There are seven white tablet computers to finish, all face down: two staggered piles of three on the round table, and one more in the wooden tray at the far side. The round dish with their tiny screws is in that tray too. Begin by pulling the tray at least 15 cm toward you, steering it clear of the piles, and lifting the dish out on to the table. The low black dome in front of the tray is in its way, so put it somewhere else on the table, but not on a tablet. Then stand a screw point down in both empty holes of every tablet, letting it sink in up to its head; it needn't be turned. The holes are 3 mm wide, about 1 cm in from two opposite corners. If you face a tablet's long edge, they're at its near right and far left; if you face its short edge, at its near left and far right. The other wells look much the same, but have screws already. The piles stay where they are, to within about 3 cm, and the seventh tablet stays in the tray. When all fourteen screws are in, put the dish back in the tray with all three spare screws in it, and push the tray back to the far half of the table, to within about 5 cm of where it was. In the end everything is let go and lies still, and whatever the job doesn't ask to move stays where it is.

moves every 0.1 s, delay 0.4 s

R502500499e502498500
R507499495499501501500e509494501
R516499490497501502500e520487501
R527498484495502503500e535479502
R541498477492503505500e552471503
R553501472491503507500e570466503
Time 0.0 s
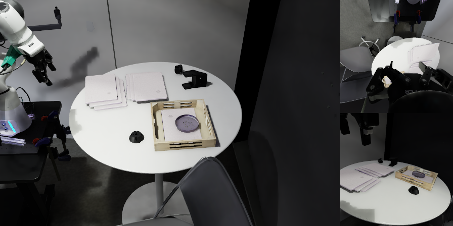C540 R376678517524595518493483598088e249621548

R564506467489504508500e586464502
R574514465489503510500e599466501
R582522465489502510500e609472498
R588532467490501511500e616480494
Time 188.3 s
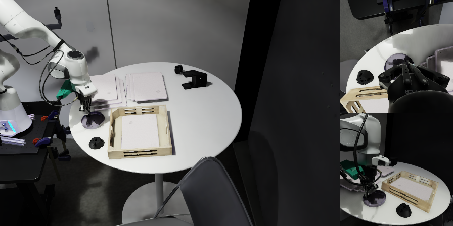C540 R398745536498600501506499600007e306609552

R502506498
R501504499
hold
hold
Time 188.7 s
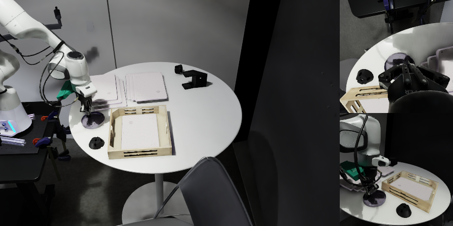C540 R399746535500600500505500600007e307609551

hold
R500499500
hold
R500500500
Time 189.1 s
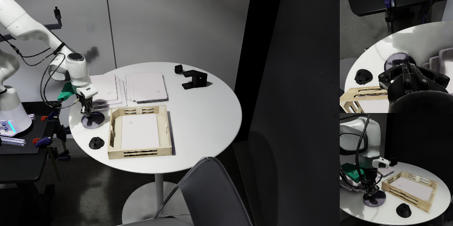C540 R399748535500600500504500600007e309609551

hold
hold
R500501501
hold
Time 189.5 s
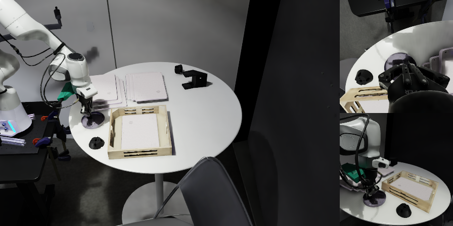C540 R399748535500600500505500600007e309609551

hold
R500502501
R500502500
R500502500
R500502500
R500502500
hold
R500502500
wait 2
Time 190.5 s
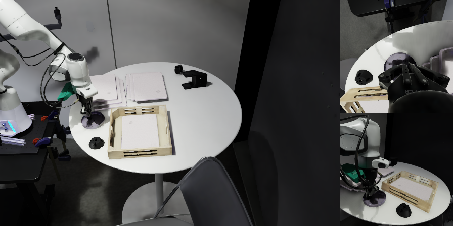C540 R399748535500600499505500600007e309609551

hold
R500501500
hold
hold
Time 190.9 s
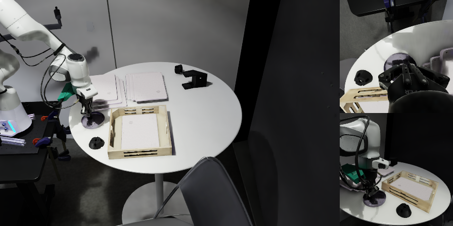C540 R399749535500600500505500600007e309609550

hold
hold
R500501500500500500494
R500501500500500500494
R499501500500500500495
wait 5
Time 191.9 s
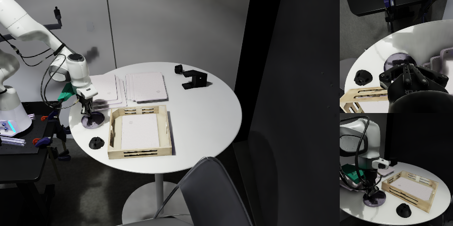C540 R399749535500600499506501600002e309609550

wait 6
R499500500
R499499500
R499492500500502499498
R500486500500503498498
R504478502500509496498
R508471504499514494498
R515471510499520493498
R521474515499523494498
R526480520500525495498
R531484520500526497498
R534487519499527497498
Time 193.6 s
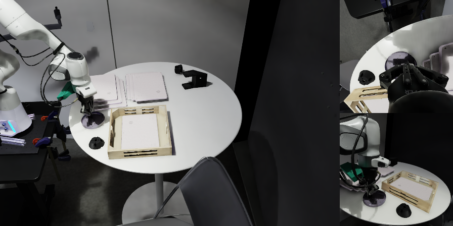C540 R401746535503600499515501599002e308609551

R537490519500528498498
R537492520500528499498
R537493520500528500498
R537493520500527500498
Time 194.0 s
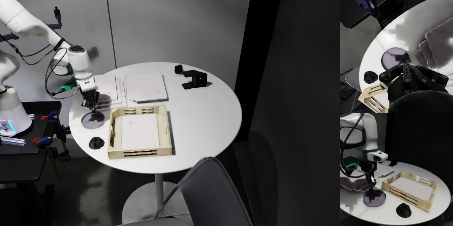C540 R406742540507600496539501592002e307609553

R536493520499527500498
R535491519496524498498
R534490519492521496498
R533489520487517493498
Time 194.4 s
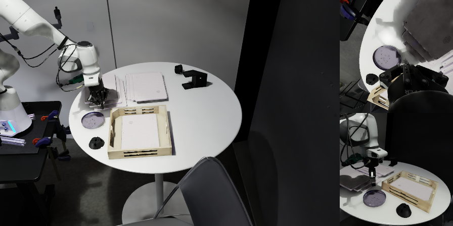C540 R416740546510599493563499578002e312610552

R532487520483514491498
R532486520481513489498
R532485519479512489498
R534484517478512489498
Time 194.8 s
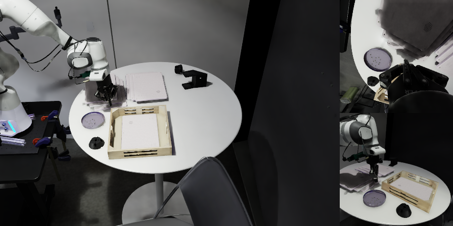C540 R425739552513598486579499561002e319611551

R535484516477512489498
R537484516477512489498
R538485516476512489498
R530488510483509492498
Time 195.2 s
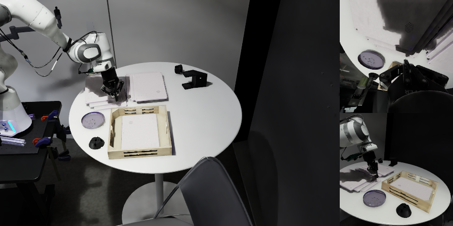C540 R432738559521592466585499552002e324613553

R529489509484509493498
R526489505485509494498
R525487503485509495498
R521488504488507496498
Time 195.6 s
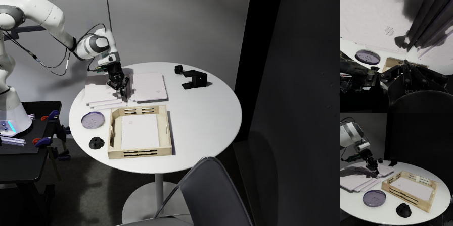C540 R440735565528579445590500545002e332617557

R519489504489506497498
R516489501490506497498
R515489500490506497498
R513489500491505498498
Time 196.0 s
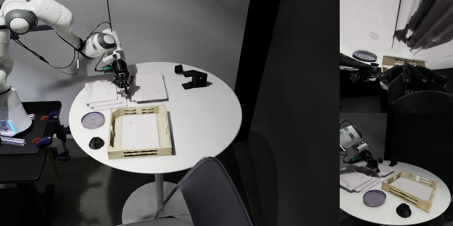C540 R445735569529569434592499539002e340623561

R511492500493504498498
R509494499494504499498
R506493497495504499498
R505492495496503500498
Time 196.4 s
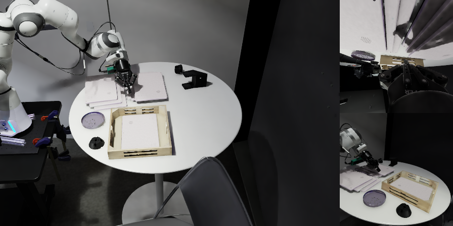C540 R449735571529563428593499536002e345627564

R504490495496503500498
R504488495497503500498
R504487495497503500498
R503486496497503500498
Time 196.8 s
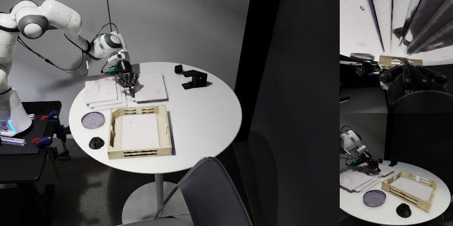C540 R450737572529561426594499535002e347629566

R503487496497503500498
R502489497497502500498
R501494499
R500498499
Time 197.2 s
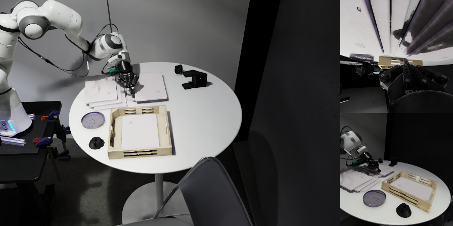C540 R450737571528560426594499535002e348630566

hold
hold
hold
hold
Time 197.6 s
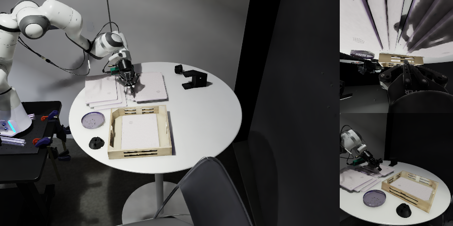C540 R451734571528558423594499533002e348630567

hold
hold
R498505501
R499509500
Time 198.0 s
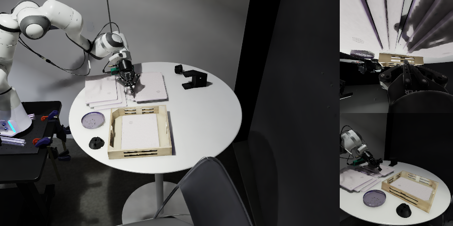C540 R451734570527558423594499533002e348631567

R499514500
R499517500
R500514500
R501512501
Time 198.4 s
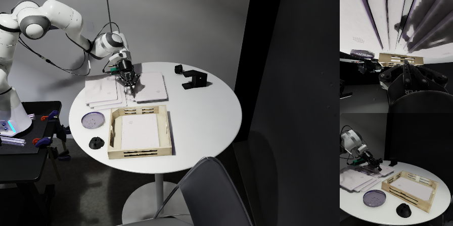C540 R451734570527558423594500533002e348631567

R503511501
R503511502
R504509502501500497498
R504507502502500497498
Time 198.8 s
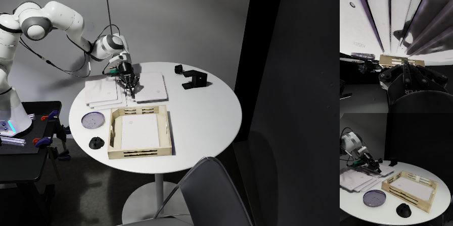C540 R450738570526558423594502533002e350632567

R505504502502500496498
R504503502502500496498
R504503502502500496498
R504503502501500496498
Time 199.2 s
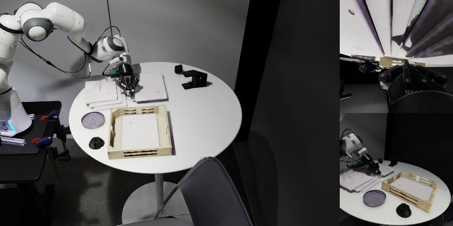C540 R450740570525558423594504533002e351633567

R503503502501499497498
R503502501
R502502500
hold
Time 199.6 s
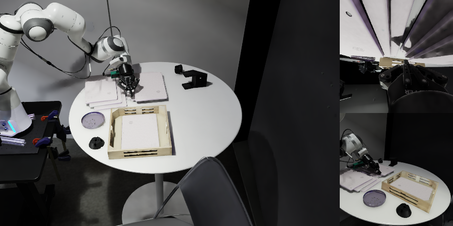C540 R450740570525559423595502532002e351633567

hold
R498501500
R498501500
hold
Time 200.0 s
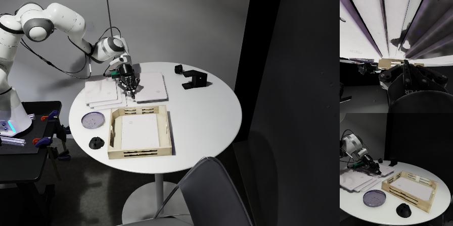C540 R451741571526559424594500533002e351633567

hold
hold
R500500500
hold
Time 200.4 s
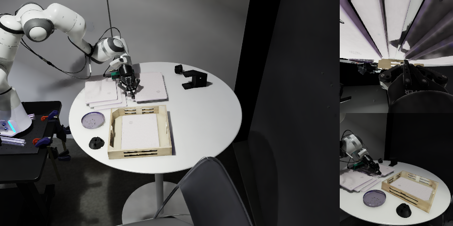C540 R451742571527559424594500533002e351634567

R500500500
R500501500
hold
hold
R500501500
R500501501
R500502501
R500502501
R500502501
R500502501
R499503501
R500503501
R500502501
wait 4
R499501501
R499501501
R499501502
R499501502
R499501502
R499501501
R499501501
R499501501
hold
hold
R500501501500501500514
R500501501500501500505
hold
R501500500501501500495
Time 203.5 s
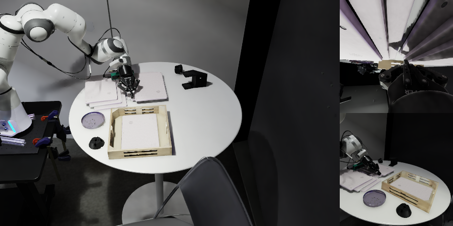C540 R451743571527558423594500534002e351634568

R501500498
R501500498
R501500498
R501500498
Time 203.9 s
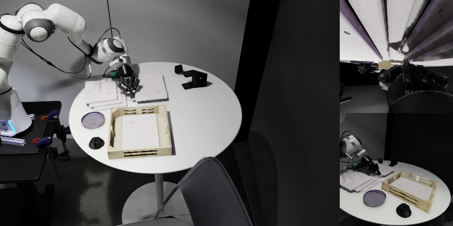C540 R450743572527558423594500534006e351634568

R501500498
R500500498
R500500498
R500500498
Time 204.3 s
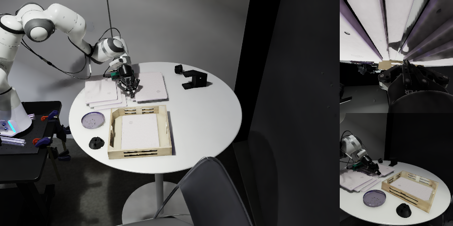C540 R451743572527558423594499533007e351634568

R500500498
hold
hold
hold
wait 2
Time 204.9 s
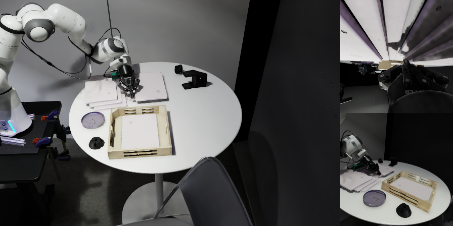C540 R451743571526559423595499532007e352634568

hold
R499500500
hold
R498500500
R498500500
R498500500
R497500500
R497500499
R497500499
R496500499
R496500499
R496500499
R496500499
R496500499
R496500499
R496500499
R496500499
R496500499
R496500499
R496500499
R498490503e495496501
R503473512e492493504
R505464516e490492506
R505465515e490492506
R503470510
R500479505
R498486503497500500500
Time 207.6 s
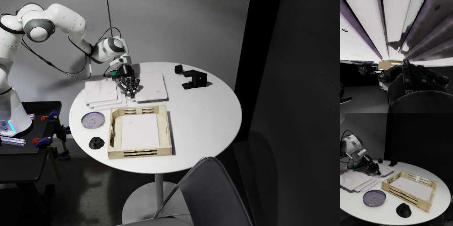C540 R451742572526559424595500533007e351634568

R498488502497501500500
R498488502497501500500
R499489502
R500491502
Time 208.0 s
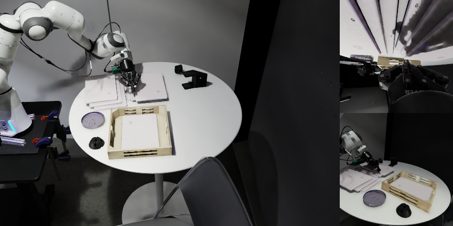C540 R453737575527561425594499533007e350632568

R500494500
R501497499
R500500498
R500501498
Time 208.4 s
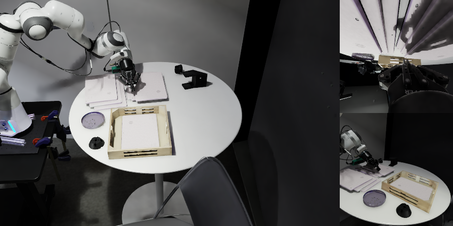C540 R452735575527559424594500533007e350632569

hold
hold
hold
hold
